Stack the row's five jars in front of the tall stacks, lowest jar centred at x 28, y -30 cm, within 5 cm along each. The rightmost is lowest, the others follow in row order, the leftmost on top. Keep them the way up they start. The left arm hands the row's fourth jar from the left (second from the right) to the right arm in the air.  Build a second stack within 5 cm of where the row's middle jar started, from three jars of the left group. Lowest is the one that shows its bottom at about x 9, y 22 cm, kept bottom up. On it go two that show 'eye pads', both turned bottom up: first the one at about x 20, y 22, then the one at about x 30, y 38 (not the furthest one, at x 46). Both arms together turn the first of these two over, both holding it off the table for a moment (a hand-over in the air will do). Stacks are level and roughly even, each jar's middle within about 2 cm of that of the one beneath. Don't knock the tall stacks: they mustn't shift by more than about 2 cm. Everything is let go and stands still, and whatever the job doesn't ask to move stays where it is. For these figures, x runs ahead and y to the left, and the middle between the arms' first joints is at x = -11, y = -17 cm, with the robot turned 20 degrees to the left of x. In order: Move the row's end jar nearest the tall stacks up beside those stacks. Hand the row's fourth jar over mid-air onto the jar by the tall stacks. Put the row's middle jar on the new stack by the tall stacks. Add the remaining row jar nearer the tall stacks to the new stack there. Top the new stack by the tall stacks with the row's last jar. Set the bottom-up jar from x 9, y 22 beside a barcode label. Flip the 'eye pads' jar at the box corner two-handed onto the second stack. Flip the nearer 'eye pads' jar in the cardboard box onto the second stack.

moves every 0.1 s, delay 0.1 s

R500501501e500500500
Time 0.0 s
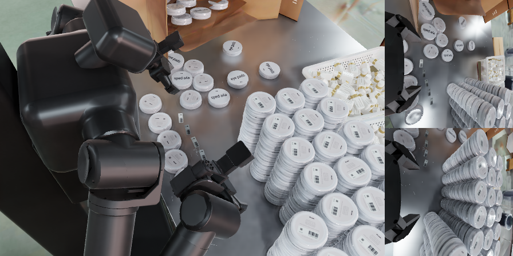C553 R530701350552581528547500412107e466680273 L488704454555582512521500402107e390682470

R501504504e502500500
R501508509501499501500e504499499
R501512513502497502500e506499499
R501516516502497501500e506499499
R500519519502497501500e507498498
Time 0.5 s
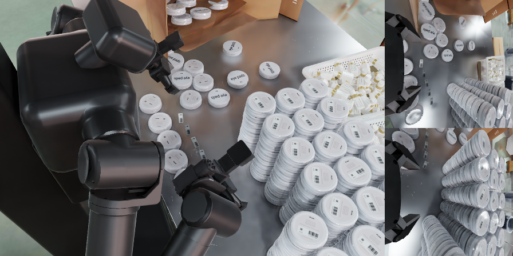C553 R531704353551581530549501413107e468680273 L488704454555582512521500402107e390682470

R498522522502495501500e509497498
R497524523502494500500e510497498
R495525524502493500500e510497498
R492527525502491500500e511496497
R490527524502490499500e510495497
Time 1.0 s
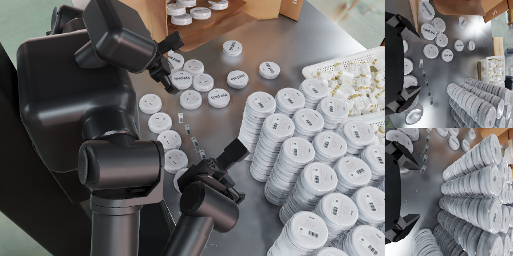C553 R530716366548579539558505418107e472678272 L488704454555582512521500402107e390682470

R486528523502488498500e509495496
R482527523502487497500e508494496
R477527521502485497500e508494496
R473526519501483498500e508494496
R469525515501483498500e508494496
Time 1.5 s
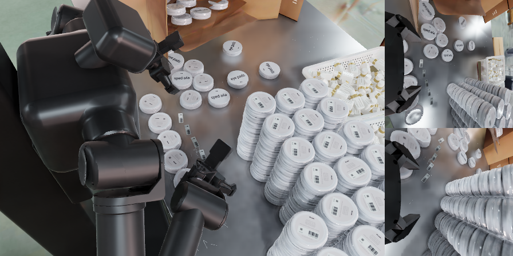C553 R523729378542574553576504435107e477676270 L488704454555582512521500402107e390682470

R467522513501483497500e507493495
R464521509500483498500e506494496
R464518507501483499500e505494496
R465516504500484499500e504494496
R468515501500486499500e504495497
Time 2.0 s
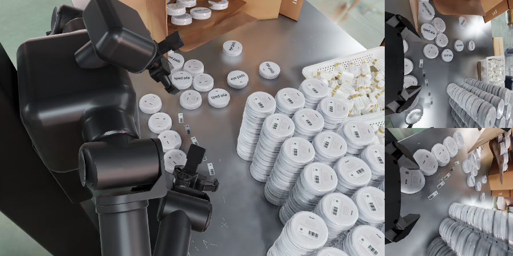C553 R506739383527571565592501461107e480673268 L488704454555582512521500402107e390682470

R474511500500488500500e503495497
R480509498499491500500e502497498
R489504499500495499500e501498499
R495502499e501499499
R499502499
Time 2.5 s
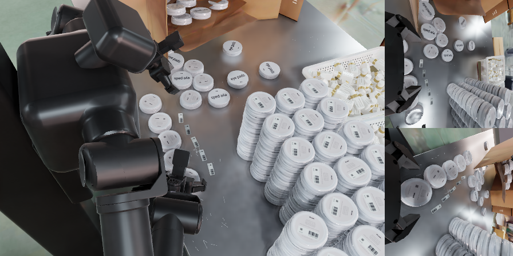C553 R496743383517570569597500476107e481671267 L488704454555582512521500402107e390682470

hold
hold
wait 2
L501501499e500500500
L504503497499501500500e502500502
L508505493498502499500e504500504
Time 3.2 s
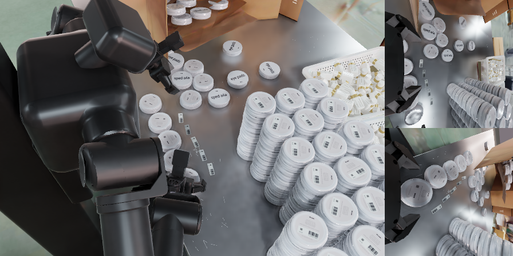C553 R495743383517570569597500477107e481671267 L488705454555582512521500402107e391682470

L512507491498503498500e505499505
L514510487497504498500e507499507
L517512485497505498500e509499509
L519514482497506497500e511499510
L520515480497507497500e511498510
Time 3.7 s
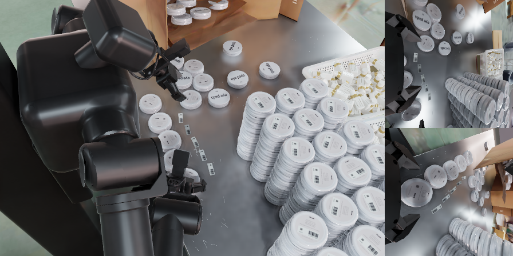C553 R495744383517570569597500477107e481671267 L496709448560580504515495401107e394681473

L519516477497508497500e512497511
L520516476497510495500e511496512
L518518474498512495500e511495512
L514519473499513495500e511495512
L511519472499515495500e510494512
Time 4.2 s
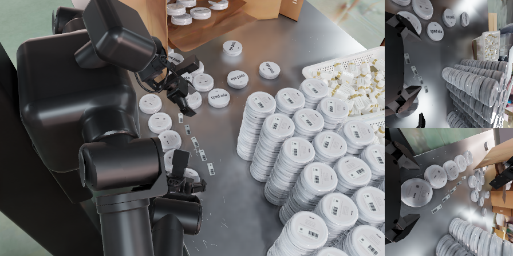C553 R495744383517570569597500477107e481671267 L505717438566575492499490401107e399680478

L506519471500517495500e510493512
L501519471501519495500e509492512
L494520470501520495500e508491512
L488521472502520496500e507491511
L481523472503522498500e506491510
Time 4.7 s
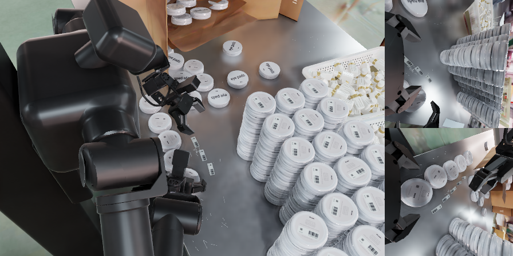C553 R495744383517570569597500477107e481671267 L508727422567567468463493407107e404676485

L477522474503522498500e506491510
L473521478503522499500e504490509
L469522481503521500500e503491508
L468520484503519501500e503491507
L467519487503518502500e503492507
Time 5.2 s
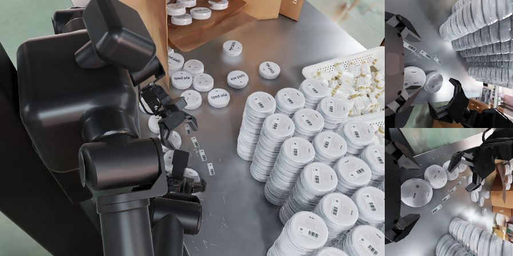C553 R495744383517570569597500477107e481671267 L496737409552567448430499429107e406671489

L471515491503516501500e502493505
L475513495503513501500e501494504
L481510497502509502500e501496503
L489506499501505501500e500497502
L496502500e500499501
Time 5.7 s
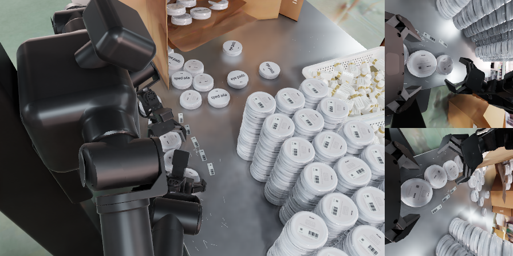C553 R495744383517570569597500477107e481671267 L484743405538571440415500447107e407668492

L498501500
hold
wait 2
R501505502 L501506499
R502510504 L503511497
R502513506 L505513494
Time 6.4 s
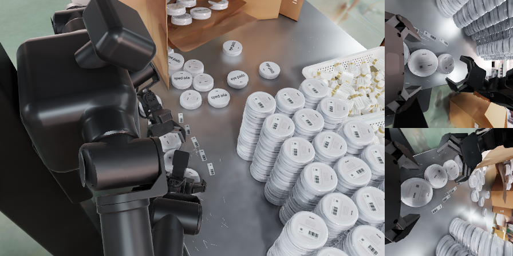C553 R496745383517571569597500477107e481672268 L483745405537571440415500448107e407669491

R502513506 L505513494
R501513506 L505513495
R502513506 L505513495
R501511505 L504511495
R501505502500500501460 L502505497500500500460
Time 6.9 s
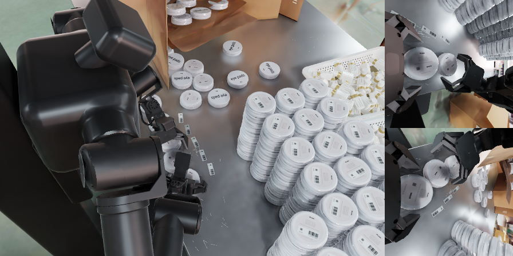C553 R497752386517571569597500477107e480676271 L485752403537571440415500448107e408674488

R500501501500500501460 L501501499500500500460
R501500501500500500460 L501500500500500500460
R501500500500500500464 L501500499499500500465
R500500500500500500464 L501500499499500500465
R500500500500501500464 L501500500500500500465
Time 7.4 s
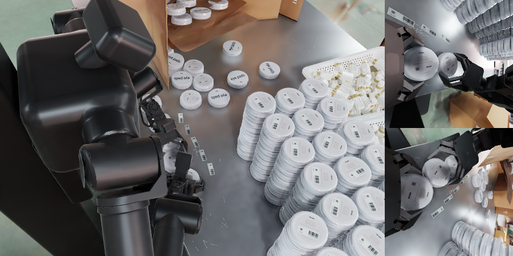C553 R497752387516571569597501477090e480676271 L485753402537571440415500448089e409675487

R510480492 L501476500
R520460484 L501452500
R533455477 L519448486499508498490
R537463472 L534459474500517498490
R524480483 L529475481499511497490
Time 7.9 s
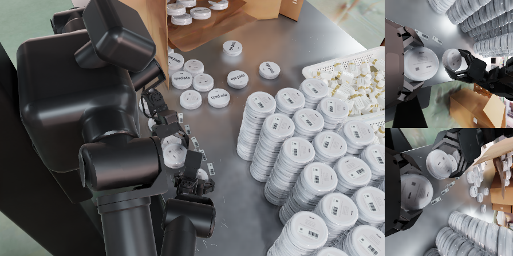C553 R506739379516571569597502476090e486666265 L488739399529572437411498455089e411674489

R508493496 L513489494499502497490
R498498501
R498499501
R499499501
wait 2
R509504497e500501500
R532515488500502500490e498503501
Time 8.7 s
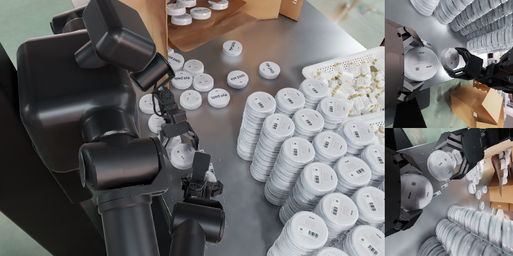C553 R510736376516571569597501477090e489660262 L493734396528571435408500460089e418677488

R559527474499505499490e496506502
R572530461499507499490e494507502
R566525457499507499490e494506501
R545516466499505499490e496503501
R520507484e498502500
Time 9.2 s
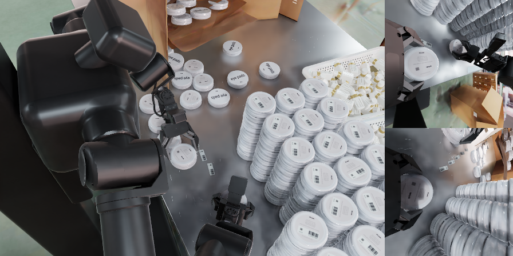C553 R537747362521570568595501470090e487662263 L493734396528571435408500460089e418677488

R505502496
hold
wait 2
R501506499
R501512499
R500510500
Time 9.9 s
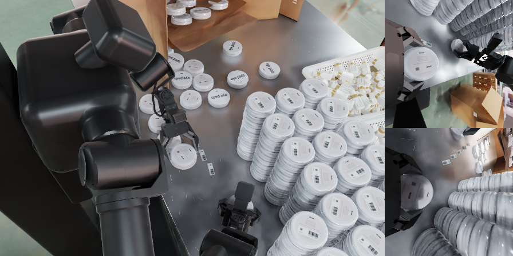C553 R540749360522570568595500468090e486663263 L493734396528571435408500460089e418677488

R500506500
R501505500
R500504500499500500517
R500502500500500500517
R500500501500500500516
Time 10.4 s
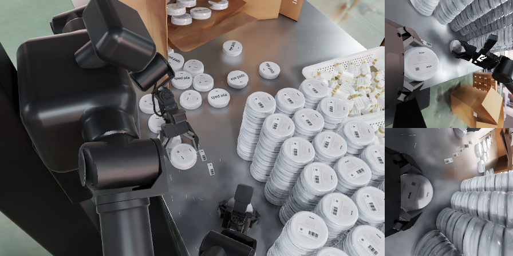C553 R540752360522571567595501468095e485666264 L493734396528571435408500460089e418677488

R500501500499500500506
R500501500
hold
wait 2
R496479489
R493458479
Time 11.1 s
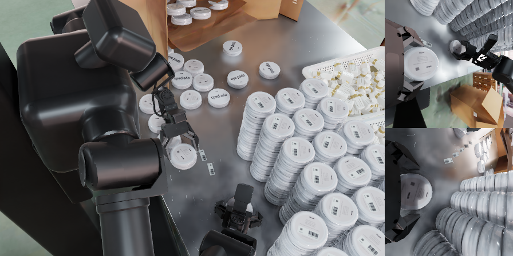C553 R540751359522571567595501468107e486664264 L493734396528571435408500460089e418677488

R495469486
R495493496
R497501500
hold
hold
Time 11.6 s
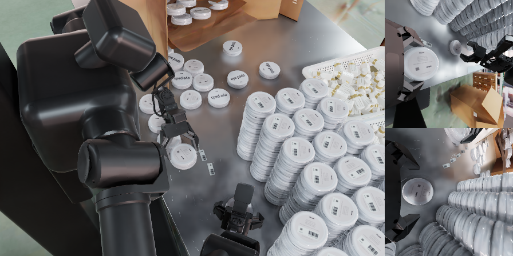C553 R538742355522571567595500468107e489653259 L493734396528571435408500460089e418677488

R496499505503498501500e499503501
R487497520509493501500e496512503
R475494537516487501500e494523508
R459490551521480502500e495531513
R445486556523473501500e497536518
R436483553522469499500e500537522
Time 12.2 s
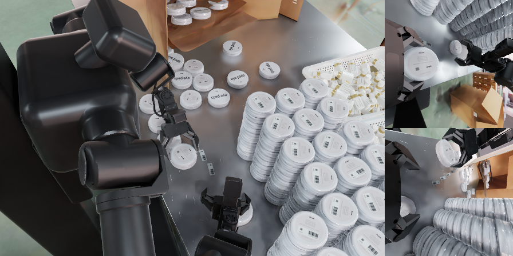C553 R524738372501551586600508495107e487662263 L493734396528571435408500460089e418677488

R434483543519469498500e503532523
R442486530515473498500e505525521
R464493517509483498500e504516514
R487498506504494499500e502506506
R498500501
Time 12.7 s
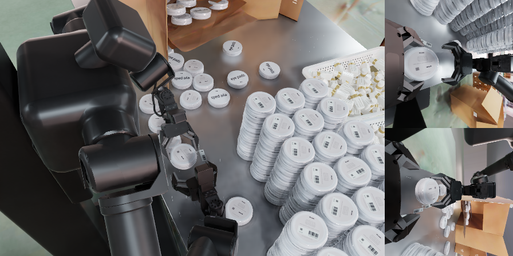C553 R497731388462528588592501539107e487674272 L493734396528571435408500460089e418677488

hold
hold
hold
R498501505 L502499497
R496502511 L503499493
R494502513 L505498490
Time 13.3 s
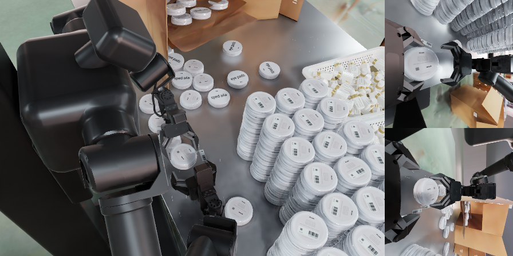C553 R496731389462527588592501539107e487675272 L493734395528571435408499460089e419678487

R496501509 L504498493
R498500504500499500460 L503498498
R499500501500500499460
R500500500500500499460
R499500500500500500470
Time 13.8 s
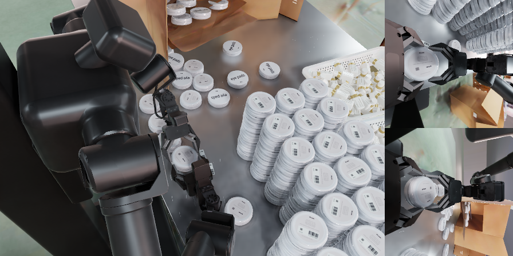C553 R495732392462527588592500539084e487677274 L494734394528571435408500460089e420680486

R499500500500500500470
R499500500500500500470
hold
hold
L500499499500500500518
L500499499500500500518
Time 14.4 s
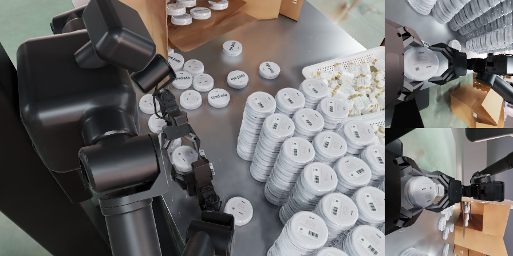C553 R495732392462527588592500539084e487677274 L494734394528571435408500460089e420680486

L500500499500500500516
L500502502501500500506
L500502502
L499502501
L499502501
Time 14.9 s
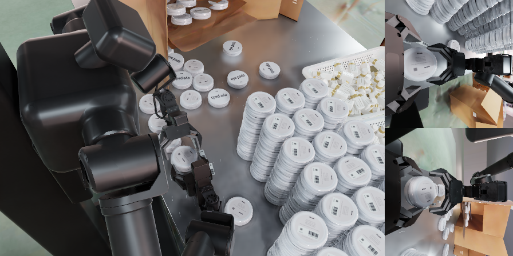C553 R494732392462528588592500539084e487676273 L495733393528570435408500461107e420679486

R507487485 L494483515
R513474470 L488463528
R511482478 L494472521
R503495494 L499491506
hold
hold
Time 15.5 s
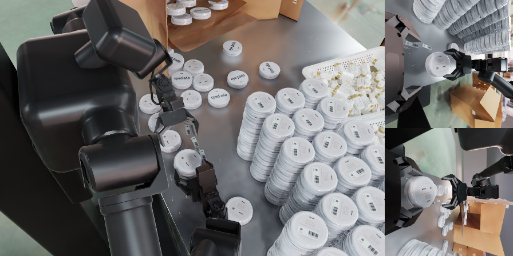C553 R498726385462528588592500539084e488669268 L492724400528571435408500461107e417672492

hold
R513503497501506501490e496501499
R544512485502521502490e487501497
R577526462501537502490e476501493
R590535433498545501490e469499491
R580534417496543500490e470496491
R549524432496529499490e480496494
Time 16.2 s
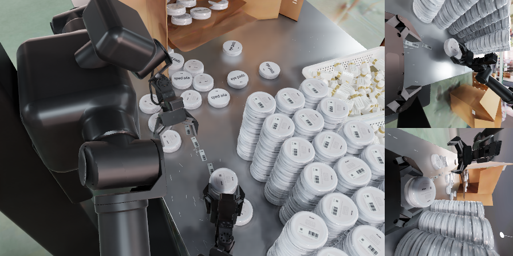C553 R530735367513525596599501486084e480670266 L492724400528571435408500461107e417672492

R518511469498512500490e491498498
R504503493
hold
hold
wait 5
R500506500
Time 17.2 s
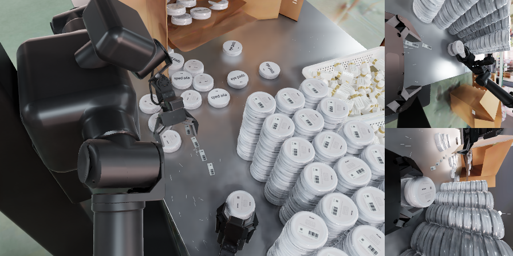C553 R538739354530528591595501468084e475669264 L491724400528571435408500461107e417672492

R500512500
R499509500
R500505501
R500504501
R499503501500499499523
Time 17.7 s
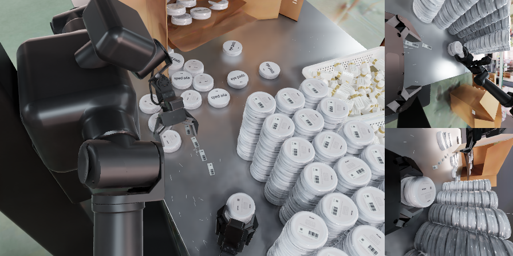C553 R539743354531528591595501468084e475672266 L491724400528571435408500461107e417672492

R498501501500499499523
R499500501500500500521
R498501500500500500507
R498501501
R498502500
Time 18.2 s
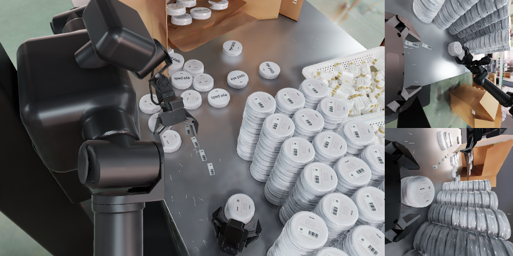C553 R539743354531527591595500468107e474672267 L491724400528571435408500461107e417672492

R498502500
hold
R496478490
R493457480
R489456506500491500500
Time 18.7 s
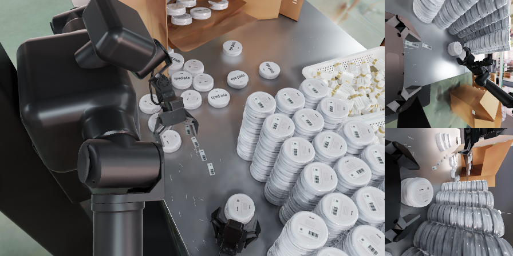C553 R538737352531527591595500467107e476668264 L491724400528571435408500461107e417672492

R484466536499482501500
R487465547501480500500
R490464547501480499500
R490464548501481499500
R491462548501481499500
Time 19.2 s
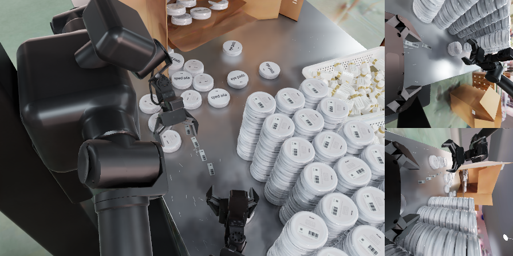C553 R530720369501529596600501498107e486659261 L491724400528571435408500461107e417672492

R490463548501481499500
R491462549502481498500
R496475530502489498500
R502489510502497499500
hold
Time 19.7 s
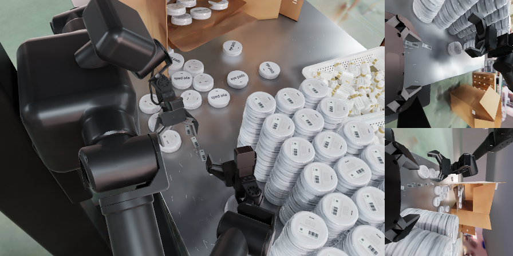C553 R525706388475527593597500526107e493666268 L491724400528571435408500461107e417672492

hold
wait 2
L501501500e499500500
L504501501497499500500e496502498
L509502503494497500500e491503496
L512505506493495500500e486505494
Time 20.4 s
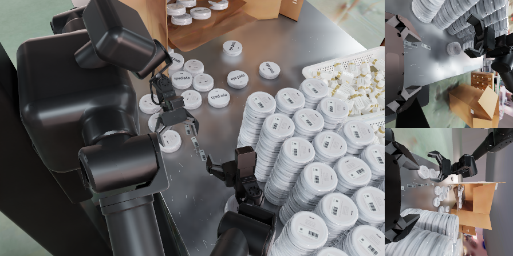C553 R525706388475527593597501526107e494666268 L493724400529569433408499460107e415672491

L513507510492494500500e482506492
L513509516491492500500e478505490
L513512524491491500500e474503489
L509515532491490499500e471502488
L503519542492489499500e467498487
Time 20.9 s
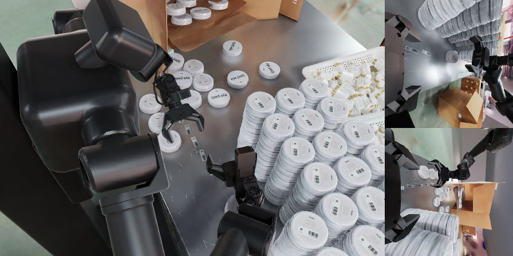C553 R525706388475527593597501526107e494666268 L499727407538556427414494450107e405674487

L494523550494489499500e465495486
L486525557496489499500e464492486
L475526562498489500500e465488487
L465525565501490500500e465484488
L457523565503491500500e467481488
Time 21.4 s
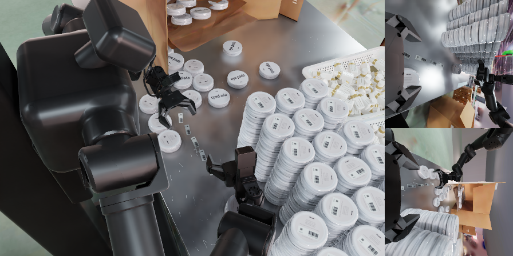C553 R525706388475527593597501526107e494666268 L493736434553548430423492437107e388670480

L451519563505492501500e470479489
L447515558506494502500e474478491
L447510551506496502500e478478493
L450506544506497502500e482480494
L457502536505498502500e485482495
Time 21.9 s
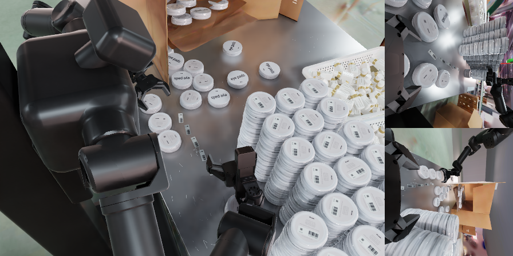C553 R525706388475527593597501526107e494666268 L471742460559553439429497429107e375661475

L467501526504498502500e490487496
L481501515503499501500e494492498
L492501506e498497499
L498500502
hold
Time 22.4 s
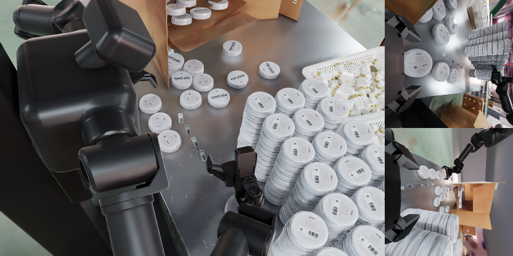C553 R525706388475527593597501526107e494667268 L457743471559557443431500428107e371655474

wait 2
R496505503498499500500e500503502
R484519511495497501500e500512508
R468536523492493501500e500523518
R454547534490489501500e502533529
R445550541488486500500e505537538
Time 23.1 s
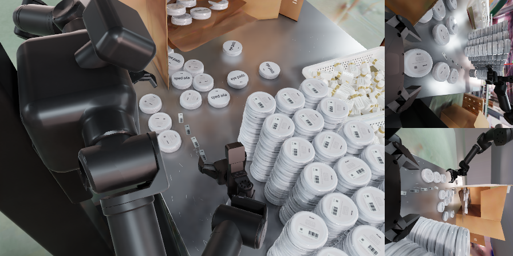C553 R516717394468536588595504532107e494673274 L457743471559557443431500428107e371655474

R439548547486483498500e507537547
R439540548486482495500e510534554
R444531547488483491500e511528555
R452523541489484488500e512521554
R462515533491486488500e511514548
